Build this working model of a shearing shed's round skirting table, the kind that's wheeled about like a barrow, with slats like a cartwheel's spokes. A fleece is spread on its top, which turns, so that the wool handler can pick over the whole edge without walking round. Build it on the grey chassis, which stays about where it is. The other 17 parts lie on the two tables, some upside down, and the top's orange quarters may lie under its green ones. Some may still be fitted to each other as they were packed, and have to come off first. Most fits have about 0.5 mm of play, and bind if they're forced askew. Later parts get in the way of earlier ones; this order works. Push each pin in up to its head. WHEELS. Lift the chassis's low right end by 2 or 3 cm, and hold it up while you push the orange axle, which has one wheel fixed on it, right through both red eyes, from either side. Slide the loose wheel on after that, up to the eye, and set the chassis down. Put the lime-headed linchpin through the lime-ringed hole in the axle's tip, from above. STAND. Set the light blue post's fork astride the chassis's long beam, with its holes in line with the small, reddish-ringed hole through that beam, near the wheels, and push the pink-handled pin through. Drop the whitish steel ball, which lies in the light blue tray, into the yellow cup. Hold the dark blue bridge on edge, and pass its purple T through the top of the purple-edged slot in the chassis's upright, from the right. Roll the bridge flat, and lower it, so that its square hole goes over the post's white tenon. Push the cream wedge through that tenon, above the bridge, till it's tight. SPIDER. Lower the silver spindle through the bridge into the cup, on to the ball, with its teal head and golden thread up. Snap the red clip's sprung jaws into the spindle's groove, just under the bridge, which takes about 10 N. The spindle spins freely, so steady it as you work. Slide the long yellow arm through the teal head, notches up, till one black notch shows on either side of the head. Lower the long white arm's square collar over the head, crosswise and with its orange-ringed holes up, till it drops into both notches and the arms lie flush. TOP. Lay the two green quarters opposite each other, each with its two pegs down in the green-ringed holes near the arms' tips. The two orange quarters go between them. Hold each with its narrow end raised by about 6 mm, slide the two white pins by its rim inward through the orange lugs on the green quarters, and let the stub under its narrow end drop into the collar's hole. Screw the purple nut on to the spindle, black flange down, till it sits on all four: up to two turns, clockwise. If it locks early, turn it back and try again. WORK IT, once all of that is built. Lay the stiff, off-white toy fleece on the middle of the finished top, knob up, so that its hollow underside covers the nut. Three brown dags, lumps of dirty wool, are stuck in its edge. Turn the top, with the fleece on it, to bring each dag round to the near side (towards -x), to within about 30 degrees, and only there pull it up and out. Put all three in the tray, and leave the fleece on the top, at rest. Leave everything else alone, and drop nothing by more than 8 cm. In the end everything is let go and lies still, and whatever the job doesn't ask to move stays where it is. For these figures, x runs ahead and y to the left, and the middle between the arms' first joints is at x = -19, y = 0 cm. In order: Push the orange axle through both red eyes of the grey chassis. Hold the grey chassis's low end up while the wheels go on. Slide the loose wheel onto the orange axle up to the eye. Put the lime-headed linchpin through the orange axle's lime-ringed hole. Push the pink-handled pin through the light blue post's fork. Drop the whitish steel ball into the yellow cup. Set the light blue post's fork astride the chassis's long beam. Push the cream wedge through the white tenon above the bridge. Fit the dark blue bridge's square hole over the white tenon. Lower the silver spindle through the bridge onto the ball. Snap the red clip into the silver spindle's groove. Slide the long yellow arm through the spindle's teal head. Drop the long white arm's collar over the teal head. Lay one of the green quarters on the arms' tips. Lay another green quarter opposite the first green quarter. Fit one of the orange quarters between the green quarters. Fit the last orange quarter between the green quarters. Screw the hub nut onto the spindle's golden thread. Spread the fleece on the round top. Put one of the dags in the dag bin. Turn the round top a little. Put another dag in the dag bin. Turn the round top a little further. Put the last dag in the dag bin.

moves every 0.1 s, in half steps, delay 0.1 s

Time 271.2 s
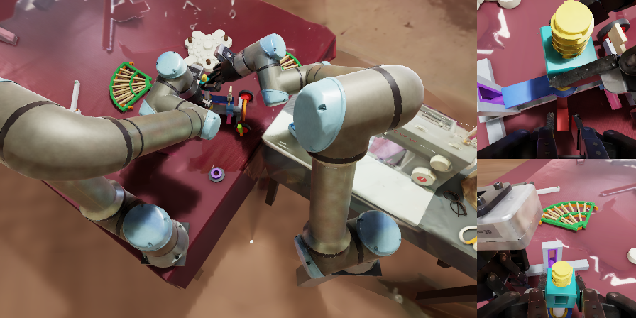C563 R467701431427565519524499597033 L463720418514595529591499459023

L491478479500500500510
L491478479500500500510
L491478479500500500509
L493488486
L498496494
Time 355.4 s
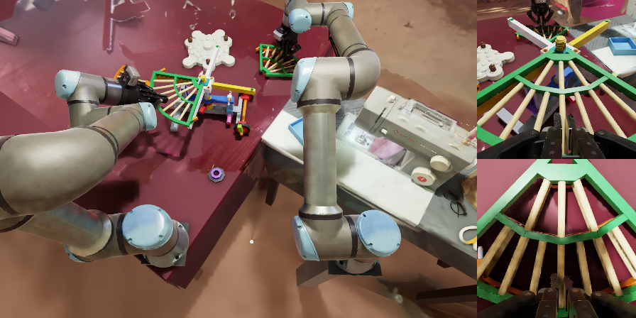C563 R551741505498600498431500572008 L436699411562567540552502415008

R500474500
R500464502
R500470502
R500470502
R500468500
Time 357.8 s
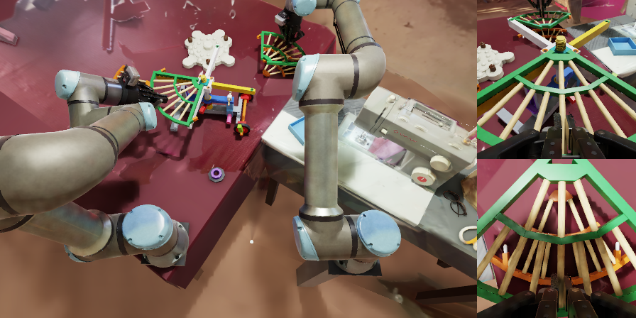C563 R551721502499600498435500576008 L436699411562567540552502415008

R519350387504552492492
R518356371506554494492
R518372371506552494492
R515404387504544494492
R511440421502528496492
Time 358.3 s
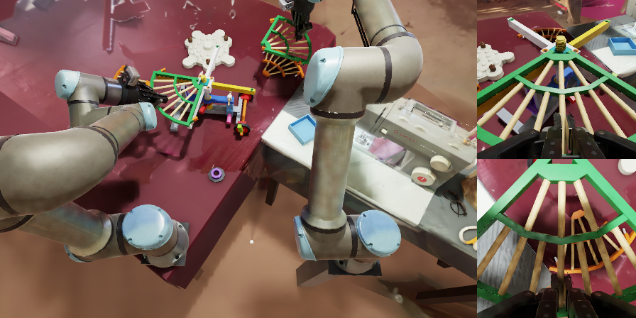C563 R555690477504600501469500595008 L436699411562567540552502415008

R504476462500514498492
R499498488
hold
hold
hold
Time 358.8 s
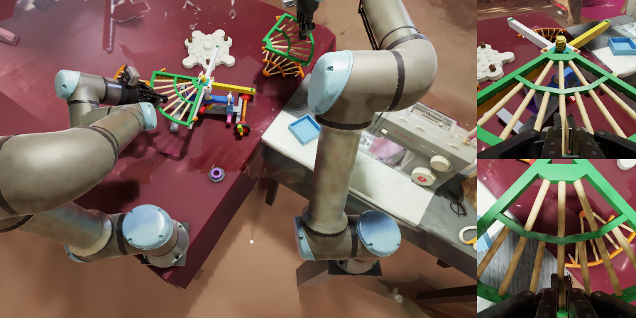C563 R556685470505600502478500598008 L436699411562567540552502415008

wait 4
R466500494500494500492
R382500473500480500492
R282500441500462500492
R222500408500452500492
R235500393500454500492
R313500413500468500492
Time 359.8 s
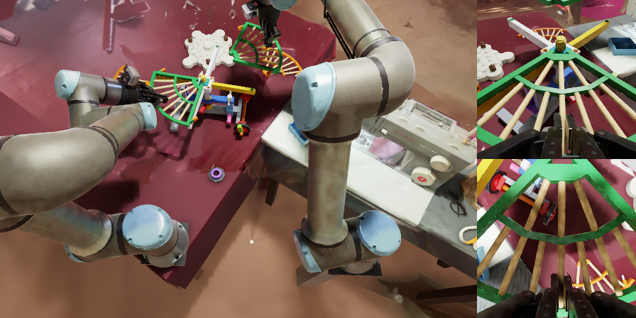C563 R519685458505600503457500590008 L436699411562567540552502415008

R411498455502484500492
R477498489
hold
hold
hold
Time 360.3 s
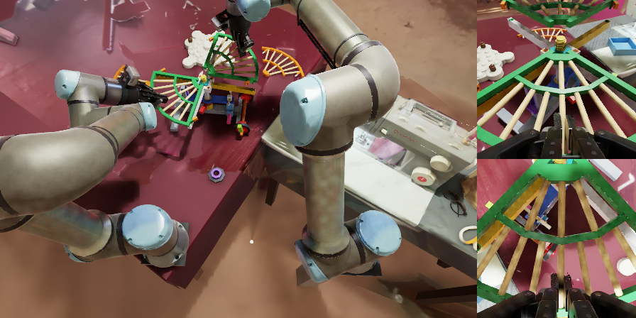C563 R502685450504600504448499585008 L436699411562567540552502415008

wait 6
R500504500
R500506500
R498510498
R498512498
R498514498
R498514498
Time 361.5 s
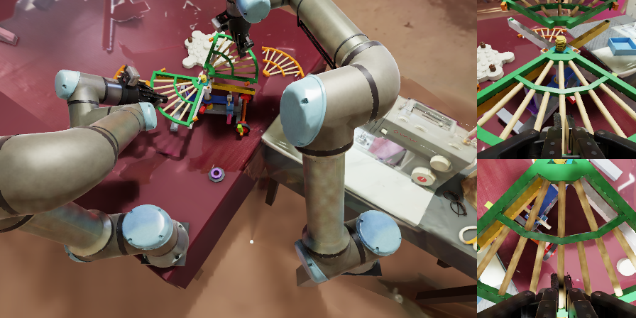C563 R502686450504600504448499585008 L436699411562567540552502415008

R498514498
R498512498
R498510500
R498512498
R498512498
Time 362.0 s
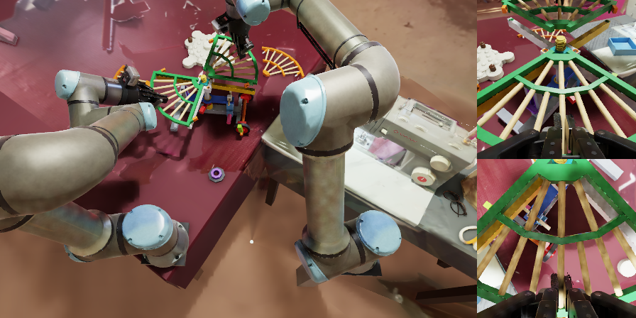C563 R501688450504600504448499585008 L436699411562567540552502415008

R500512498
R500510500
R500512500
R498512500
R498514498502500500492
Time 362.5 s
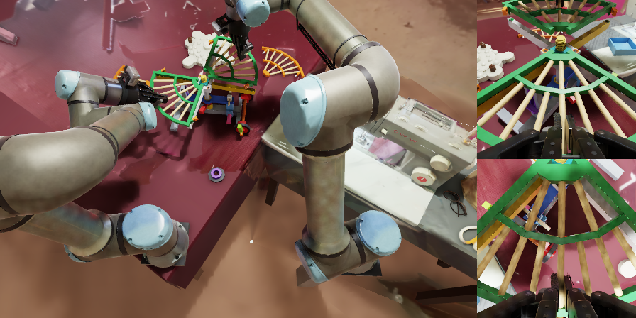C563 R501689450504600504448499585008 L436699411562567540552502415008

R498512498
R500512498
R500506500
R500508500
R500506500
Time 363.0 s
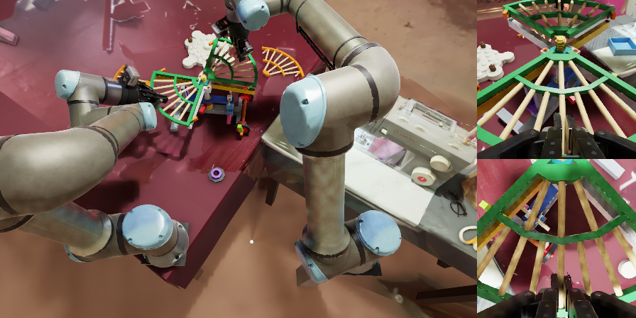C563 R501691450504600505448498585008 L436699411562567540552502415008

R500506500
R500504500
R500504500
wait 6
R500502500
R500504500
R500504500
R500506500
R500506500
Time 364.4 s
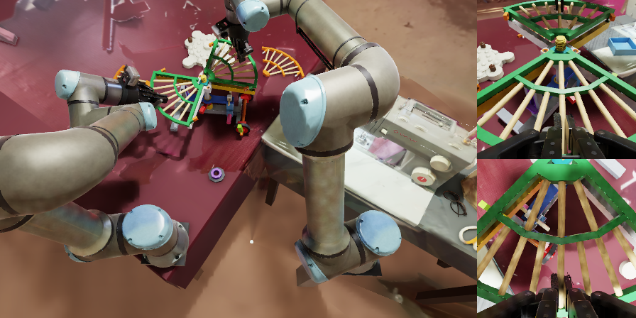C563 R501692450504600505448498585008 L436699411562567540552502415008

R500506500
R500504500
R500506500
R500506500
R500506500
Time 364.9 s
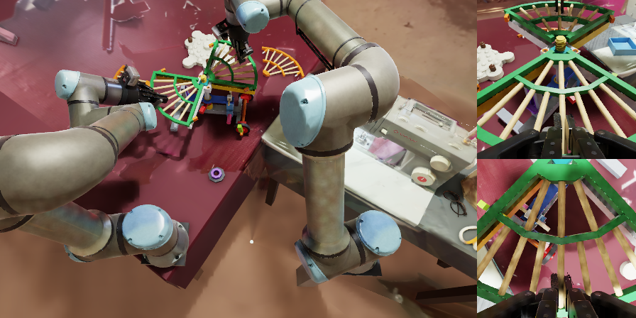C563 R501693450504600505448498585008 L436699411562567540552502415008

R500504500
R500506500
R500506500
R500506500
R500504500
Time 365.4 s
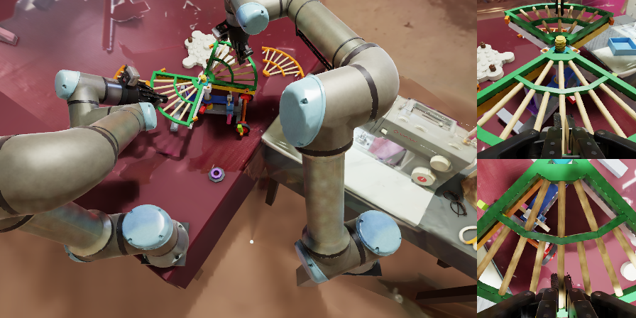C563 R501694450504600505448498585008 L436699411562567540552502415008

R500506502
R500506502
R502504500
R502502500
R502502500
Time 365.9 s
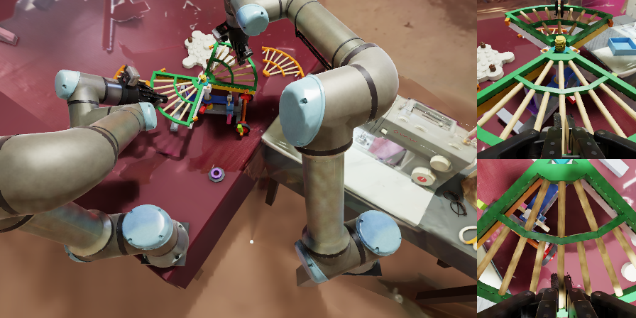C563 R501695450504600505448498585008 L436699411562567540552502415008

hold
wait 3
R500500500500500500514
R500500500500500500509
R500500500500500500509
hold
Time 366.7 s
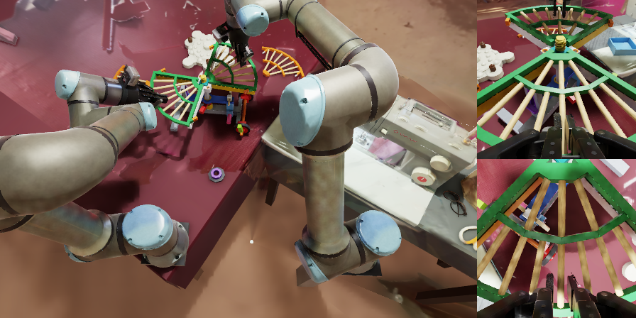C563 R501695450504600505448498585018 L436699411562567540552502415008

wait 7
R500490500
R498482500
R498470500
R498466498
R498464498
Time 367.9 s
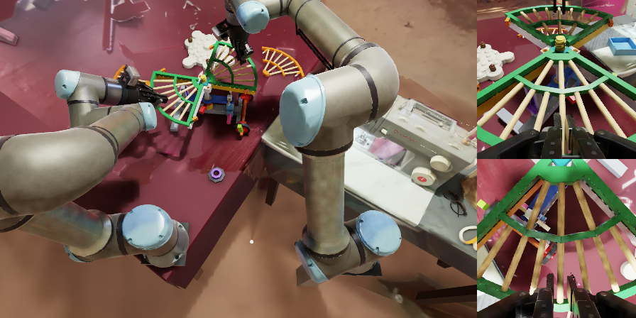C563 R501692450504600505448498585017 L436699411562567540552502415008

R498466498
R498466498
R498464498
R498464498
R498476500
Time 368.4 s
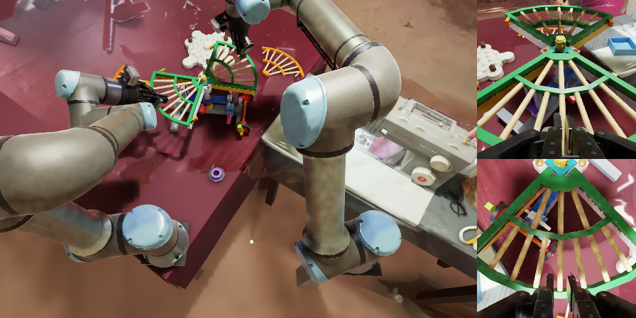C563 R501685449504600505448498585017 L436699411562567540552502415008

R498490498
hold
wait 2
R527492518
R602474564496504502500
R699452613494508502500
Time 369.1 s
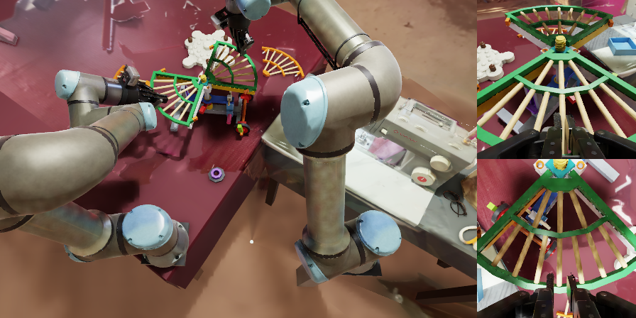C563 R504682451504600505448498585017 L436699411562567540552502415008

R768442630492510504500
R685464581496506502500
R666468558496504502500
R616480533
R602480530
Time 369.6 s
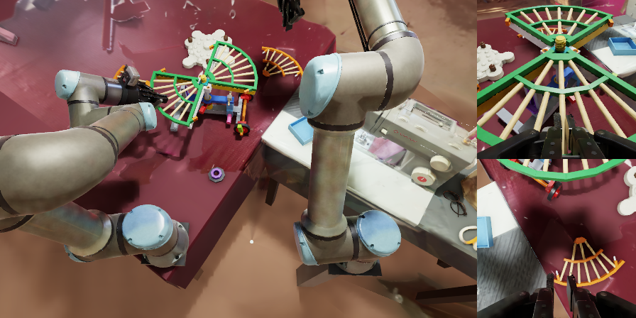C563 R546672471502600501452500588017 L436699411562567540552502415008

R526500506
hold
hold
hold
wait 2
R499524520500498502500
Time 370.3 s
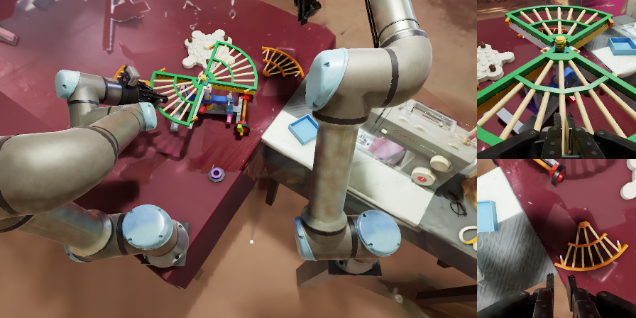C563 R554671473502600501452500588017 L436699411562567540552502415008

R496582564498488504500
R491664619498476504500
R489734649496468504500
R486766643496466504500
R487748613496468504500
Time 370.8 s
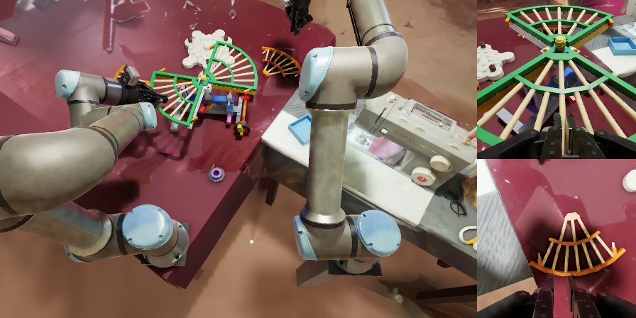C563 R553701493500600499440500580017 L436699411562567540552502415008

R490678571498478504500
R496586530500490502500
R498522508
hold
R500496502
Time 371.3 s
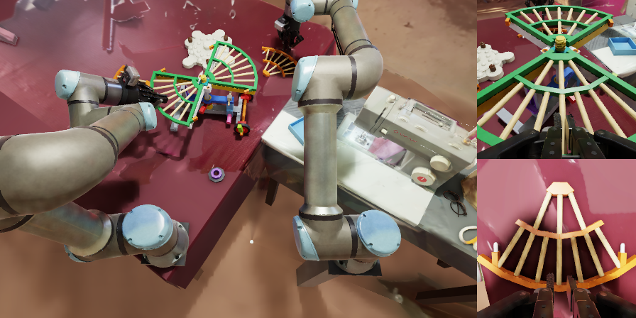C563 R551730505498600498431500572017 L436699411562567540552502415008

R500496500
R500496500
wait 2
R500510500
R500522500
R500528500
R500532498
R500538498
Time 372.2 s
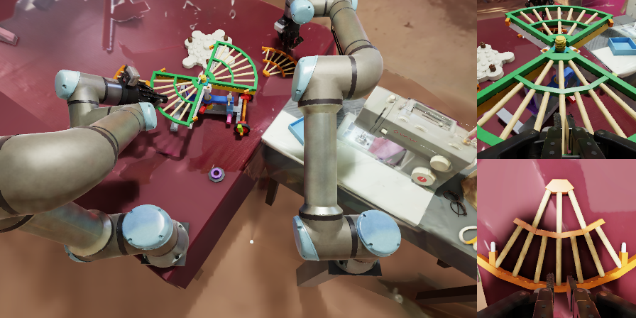C563 R551732506498600499431499572017 L436699411562567540552502415008

R498542498
R498540498
R498538496
R498538496
R498530498
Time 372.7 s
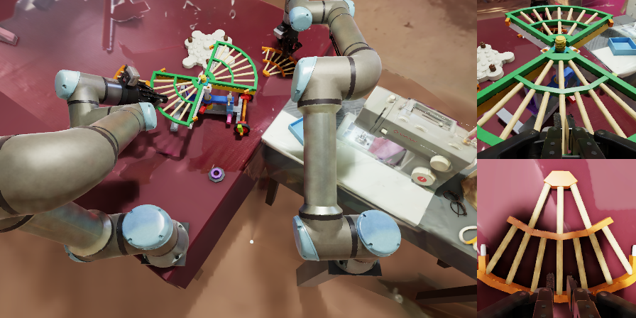C563 R551739505498600499431499572017 L436699411562567540552502415008

R500522498
R500516498
R500512498
R500510498
R500508498
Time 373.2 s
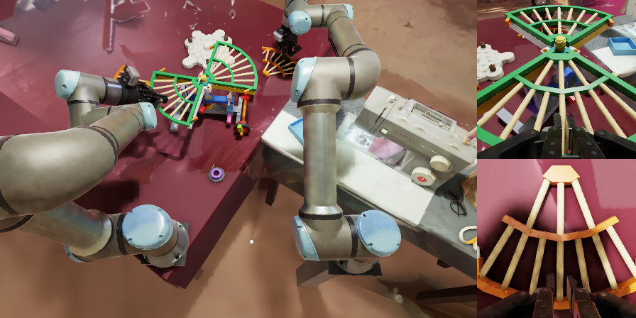C563 R551742505498600499431499572017 L436699411562567540552502415008

R500506498
R500506500498500500483
R500506500498500500483
R500504500498500500484
R500504498
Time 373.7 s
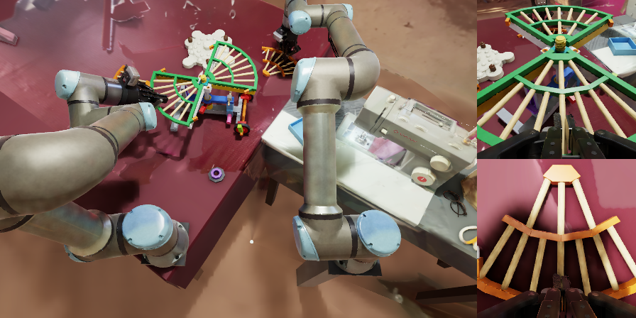C563 R551743505498600498431500572002 L436699411562567540552502415008

R500504498
R500504498
R500504498
R500504498
R500504498
R500504498
R500504498
R500500498
R500498498
R500486498
R500474498
R500470500
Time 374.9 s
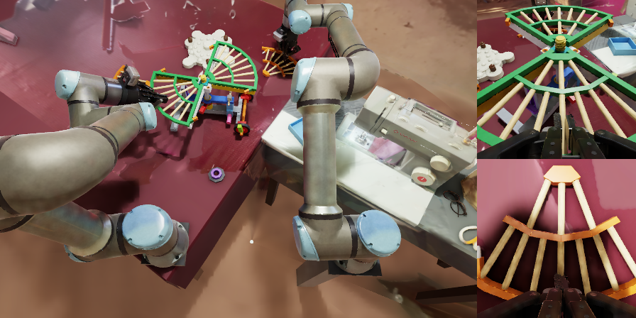C563 R551742505498600497431501572000 L436699411562567540552502415008

R500462502
R500462504
R498456504
R498458504
R500460502
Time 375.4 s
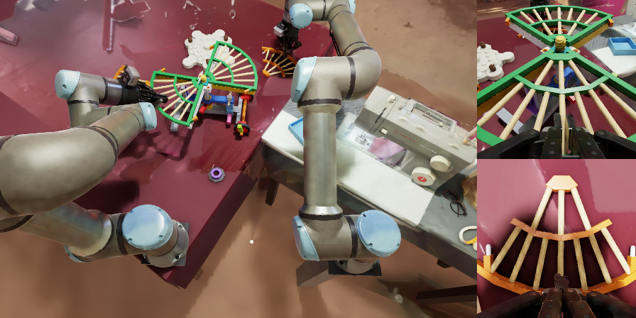C563 R551736505498600497431501572000 L436699411562567540552502415008

R500460502
R500458502
R498466502
R498478502
R500488502
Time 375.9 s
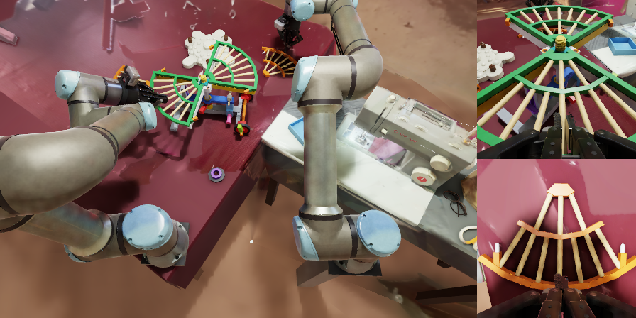C563 R551730505498600497431501572000 L436699411562567540552502415008

R500490502
R500494502
R500494502
R500494502
hold
